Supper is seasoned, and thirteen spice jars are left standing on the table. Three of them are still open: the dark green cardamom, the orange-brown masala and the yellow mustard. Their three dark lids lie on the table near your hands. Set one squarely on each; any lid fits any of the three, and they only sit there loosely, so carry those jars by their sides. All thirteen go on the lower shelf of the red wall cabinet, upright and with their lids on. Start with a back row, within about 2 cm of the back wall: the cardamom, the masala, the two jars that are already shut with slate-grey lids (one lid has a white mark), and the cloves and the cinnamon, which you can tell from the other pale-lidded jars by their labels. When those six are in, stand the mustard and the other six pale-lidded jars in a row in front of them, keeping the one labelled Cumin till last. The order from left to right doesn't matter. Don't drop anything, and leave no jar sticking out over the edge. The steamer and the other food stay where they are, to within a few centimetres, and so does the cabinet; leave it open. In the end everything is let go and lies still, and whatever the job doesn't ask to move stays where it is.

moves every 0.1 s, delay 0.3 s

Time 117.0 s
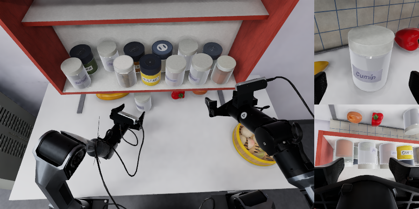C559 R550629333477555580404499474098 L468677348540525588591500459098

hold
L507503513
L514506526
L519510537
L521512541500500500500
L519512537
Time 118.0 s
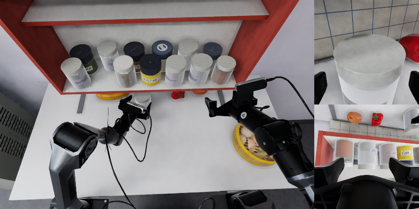C559 R550629333478555580404499474098 L476681364541523588591499458098

L502503504499500501460
L500502501499500501460
L500502501499500501460
L500503501499500501460
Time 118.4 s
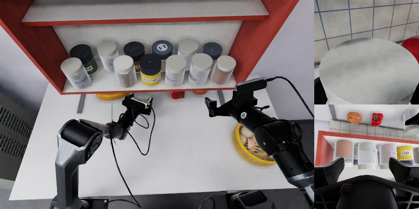C559 R550629333478555580404499474098 L479682369541524588591499458081

L500502501499500501460
L499494499
L499487498
L495481490
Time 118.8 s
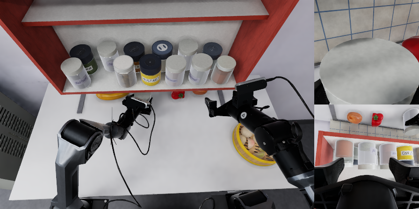C559 R550629333478555580404499474098 L479682369541524588591499458077

L492475483501499500490
L486474469502497499490
L481472459504496498490
L478473458505495497490
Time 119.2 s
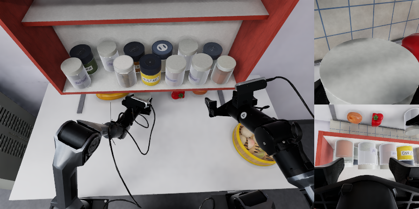C559 R550629333478555580404499474098 L478682368540528587591499458077

L477472463507494497490
L485472480508495496490
L492474494509496496490
L497476502509498496490
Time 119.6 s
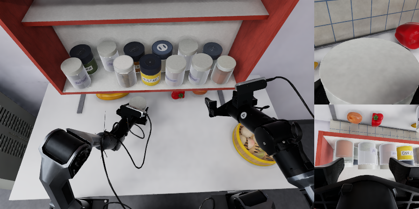C559 R550629333478555580404499474098 L474681355538534586592499460077

L498477504508498497490
L498479503508498497490
L498480503507499497490
L498483503506499498490
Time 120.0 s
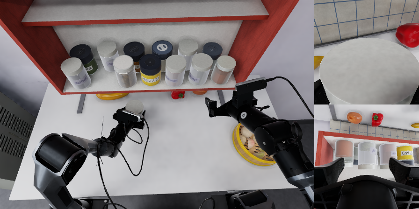C559 R550629333478555580404499474098 L471678349536532588593499463077

L499489502504499499490
L499495501
L499499501
hold
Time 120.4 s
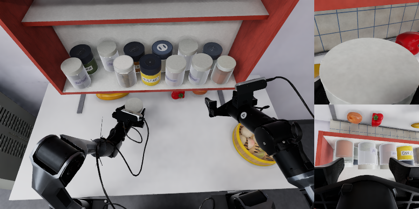C559 R550629333478555580404499474098 L470674350536527590593499463077

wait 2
L491487490500498500490
L481475480500495500490
L470457478499491500490
L463448480498489500490
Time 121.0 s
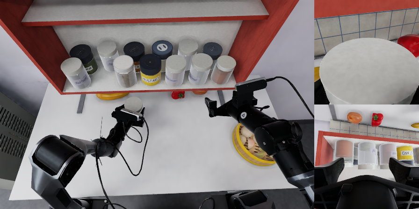C559 R550629333478555580404499474098 L470673350535526590593500464077

L459441489497489501490
L458439495496489501490
L459441507496490501490
L462440515497491501490
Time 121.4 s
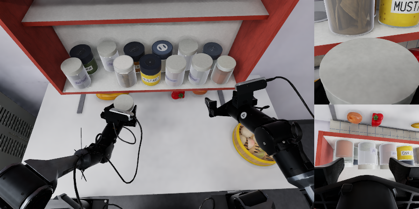C559 R550629333478555580404499474098 L461656343527522594596499473077

L467449528498492500490
L472458536498493501490
L478472549498493500490
L482485558498493501490
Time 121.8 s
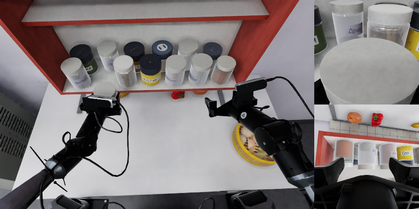C559 R550629333478555580404499474098 L447636345514524596599499485077

L490501556498495500490
L496510550498496500490
L501516537
L501516529
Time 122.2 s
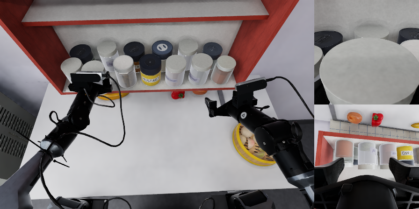C559 R550629333478555580404499474098 L439625360505523597600499495077

L500515518
L499513511
L499507507
L498504504
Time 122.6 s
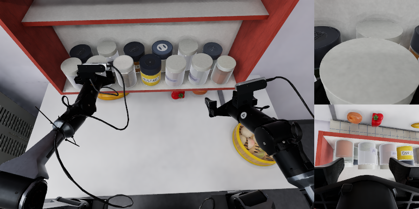C559 R550629333478555580404499474098 L439632371502526596600499498077

L498503503
L498502503
L498502503
L498502503
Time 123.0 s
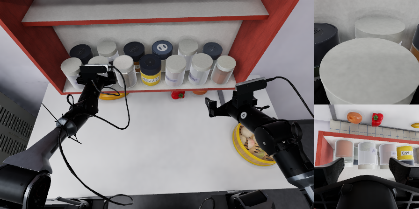C559 R550629333478555580404499474098 L439634373503525597600499498077

L498501502
hold
hold
hold
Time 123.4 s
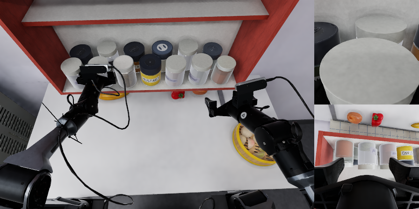C559 R550629333478555580404499474098 L438635373502525597600499498077

hold
L501500501500499500514
L501500501500499500510
L501500500500500500508
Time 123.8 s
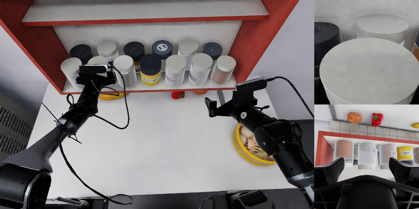C559 R550629333478555580404499474098 L438635373502525597600499498077

L502506499
L502508498497501500500
L503508498497501500500
L502506487
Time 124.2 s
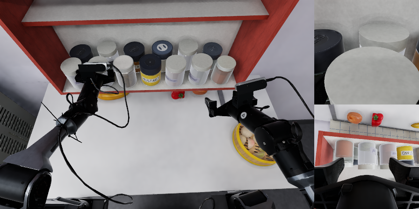C559 R550629333478555580404499474098 L437632374501522598600500499087

L501502475
L500499461497501500500
L500496454497503499500
L501496442494508499500
L502498433490513499500
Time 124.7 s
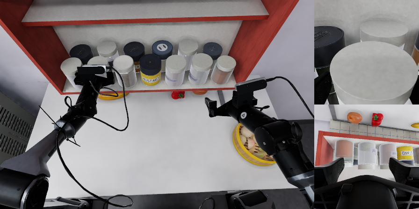C559 R550629333478555580404499474098 L437632370501523597600499499087

L503501432486513501512
L502504435484512503512
L502507446484508505507
L502509454485504506500
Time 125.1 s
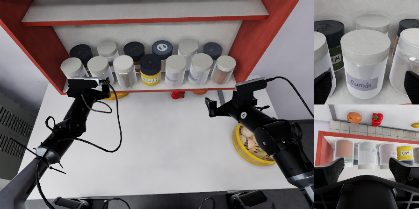C559 R550629333478555580404499474098 L438628351510528596600497491089

L498509472490501505500
L498505486494499503500
L499502495
L500500498
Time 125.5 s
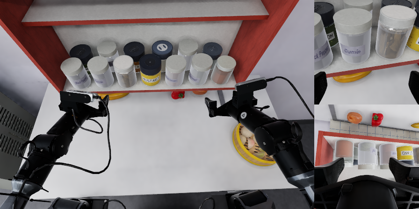C559 R550629333478555580404499474098 L439628335518540590598498482098

hold
hold
hold
hold
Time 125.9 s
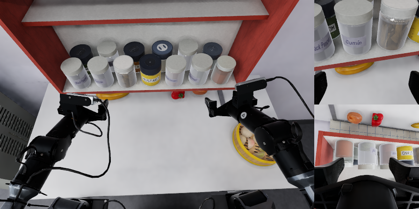C559 R550629333478555580404499474098 L439630332516545588598500483098

hold
hold
hold
hold
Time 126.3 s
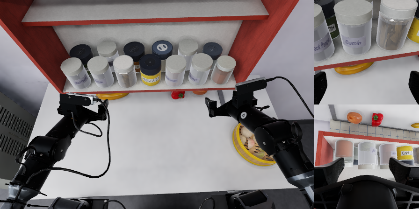C559 R550629333478555580404499474098 L439629332516545588598499483098

hold
hold
hold
hold
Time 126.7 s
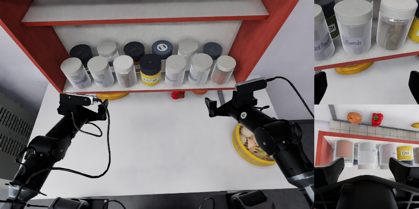C559 R550629333478555580404499474098 L439629332516546588598499483098

hold
hold
hold
hold
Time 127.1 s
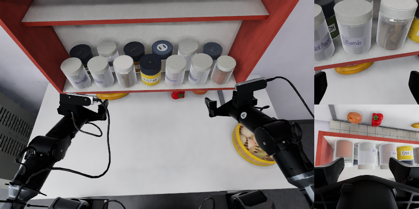C559 R550629333478555580404499474098 L439629332516546588598499483098

done
